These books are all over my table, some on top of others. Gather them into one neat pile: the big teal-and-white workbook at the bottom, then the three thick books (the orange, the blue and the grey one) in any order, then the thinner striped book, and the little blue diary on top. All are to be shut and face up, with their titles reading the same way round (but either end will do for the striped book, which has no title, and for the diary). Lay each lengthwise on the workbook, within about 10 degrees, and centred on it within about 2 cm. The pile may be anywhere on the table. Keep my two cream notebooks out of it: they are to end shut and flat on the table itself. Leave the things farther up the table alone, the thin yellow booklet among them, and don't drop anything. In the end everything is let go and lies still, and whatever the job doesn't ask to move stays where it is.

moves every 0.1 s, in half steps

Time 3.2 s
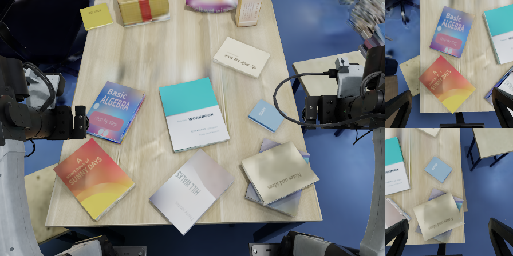C561 R573637334498588547600502501098 L425638327498588548600501501098

R479520503494498501500 L507520490495494497500
R457542507488494499500 L513540477491486496500
R462536506490496500500 L511532481493486495500
R464538507491500499500 L512524479497482498500
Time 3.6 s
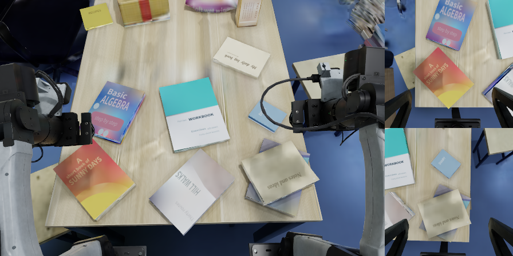C561 R566643334494591542600503506098 L426644324499591542600499506098

R459544511489502498500 L514528476498480496500
R467536506489502498500 L512524479497482498500
R467540509489504498500 L510528478497480498500
R462546510491502496500 L511534476495478497500
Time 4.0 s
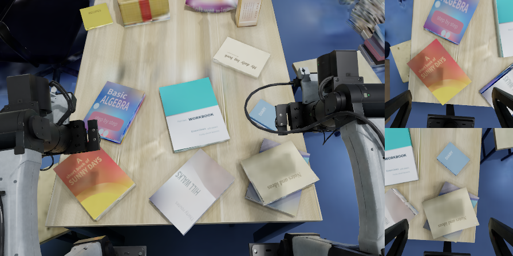C561 R559650335493593536599503509098 L429651320497593537599497514098

R468538507492502497500 L509526480497482498500
R467542506489504498500 L511526481498480496500
R459544511489502498500 L513534477498478496500
R466538508491502496500 L511526481497482498500
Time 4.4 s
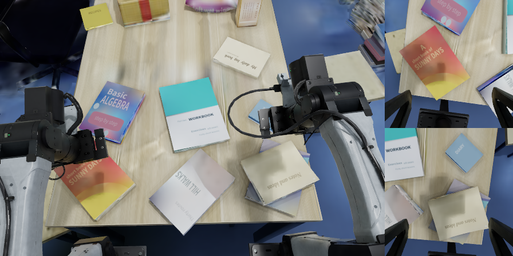C561 R552656335493595531599504512098 L431657317497595532598496521098

R464542510491502496500 L511528481497480498500
R459546511491502496500 L513536477495478497500
R466538508492502497500 L509530480497482498500
R465544505491502496500 L509530480497480498500
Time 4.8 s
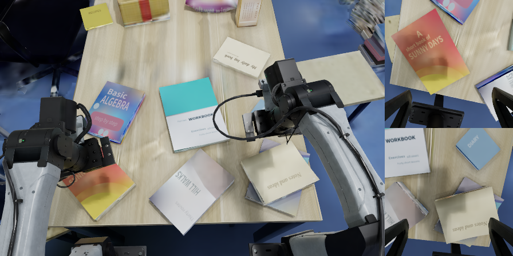C561 R545663336493597524599504515098 L434663312496596526595495530098

R458546508491502496500 L512534479497478498500
R466538508492502497500 L510528482497482498500
R464544507491502496500 L511530481498480496500
R456546508491502496500 L512536479498478496500
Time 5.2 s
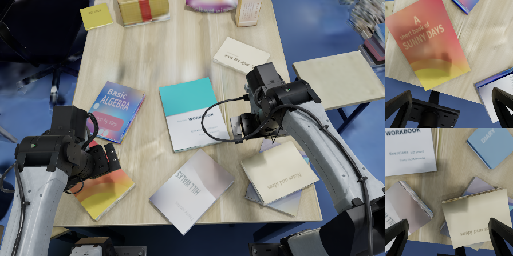C561 R537670337493598518599504516098 L436670308496598521592495539098

R462538506493502495500 L511528481497482498500
R462546506491502496500 L512530482497480498500
R457548507492502497500 L514538480495478497500
R464540507493500495500 L510532482497482498500
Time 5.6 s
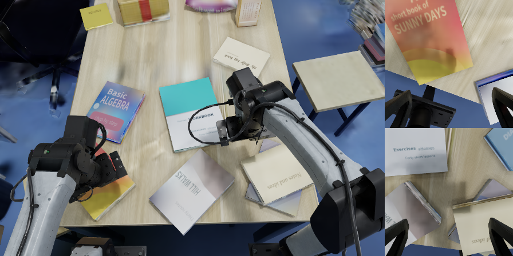C561 R529678337494599513598504519098 L439677304497599515588496546098

R462546503492500494500 L511532481497480498500
R455548506492500497500 L515538479497478498500
R462538506495500497500 L512530482497482498500
R459544506492500497500 L511532481497480498500
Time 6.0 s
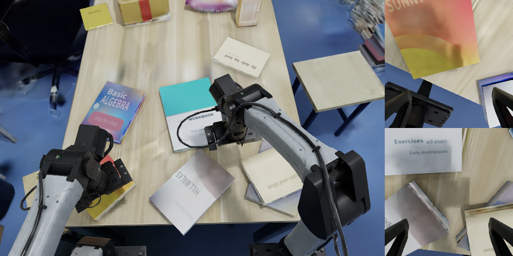C561 R523685337495600508598503521098 L441683300497599510585497553098

R451546508494500498500 L514538480496478495500
R457536510 L512530482497482498500
R454532510496500499500 L514530483496482495500
R454524514498502503500 L517530485498482496500
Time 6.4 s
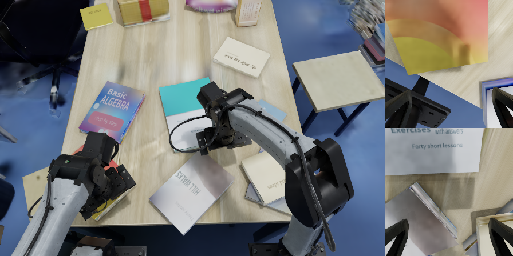C561 R517694336498600501597501523098 L443689297497600506579499561098

R447524517499500504500 L518532481496482495500
R460512516 L513520487498486496500
R463506518501502506500 L510514492499488494500
R465504520 L512514493501490496500
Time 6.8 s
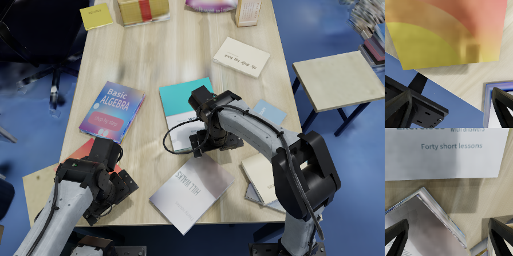C561 R513698336499600499597501523098 L444693294497600503575500566098

R463506518502500504500 L513516492499492494500
R465506515 L512514493501492496500
R467502516 L511510495501492496500
R469502517504502505500 L511510495501494496500
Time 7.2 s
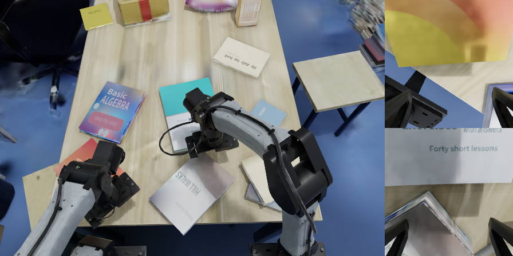C561 R511701336500600497597501524098 L445695293498600501573501568098

R469502517504502505500 L511510495501494496500
R469502517501500506500 L511510495501494496500
R473498515 L509506497
R477494516504502505500 L508502498
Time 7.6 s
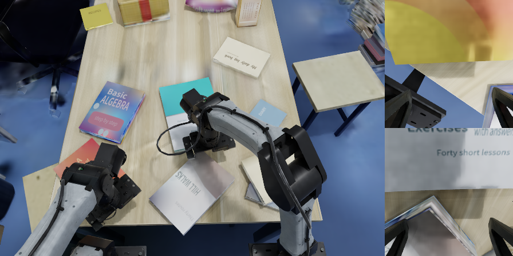C561 R509702336499600496597501524098 L446697292499600500571501570098

R481492514504502505500 L506500502
R483490515504502505500 L506498502
R483490515504502505500 L506498502
R483490515505502503500 L506498502
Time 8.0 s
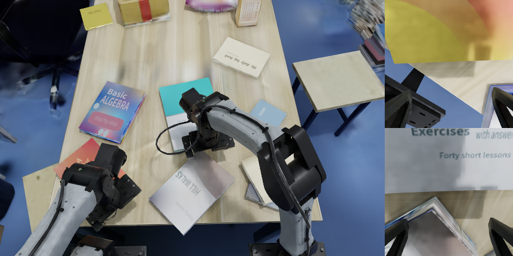C561 R508702337498600497597502524098 L446697292499600501571500570098

R486494510 L503500502
R491498506
R497500505
hold
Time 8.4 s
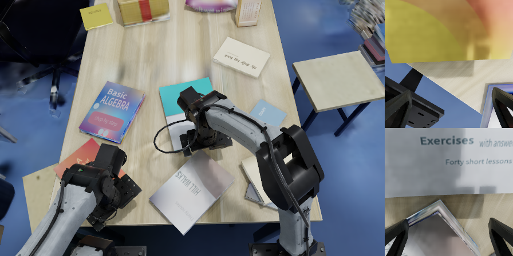C561 R506702338498600498597503524098 L447697292500600501571499571098

hold
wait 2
R500516500
R500532500
R502542497
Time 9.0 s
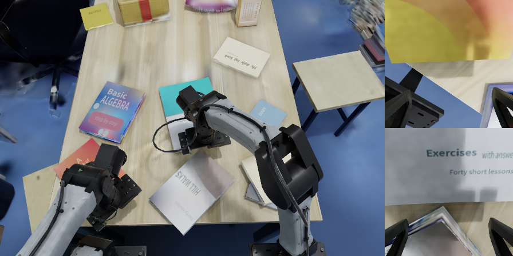C561 R504703341495600501597504524098 L447697292500600501571499571098

R511548488495500497500
R515546481492500494500
R515538481492500494500
R515534486493500495500
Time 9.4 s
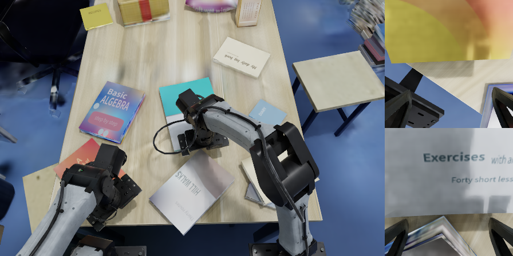C561 R504707341495600501597504524098 L447697292500600501571499571098

R513532487493500495500
R513532495493498495500
R511530502492498494500
R506522523493496495500
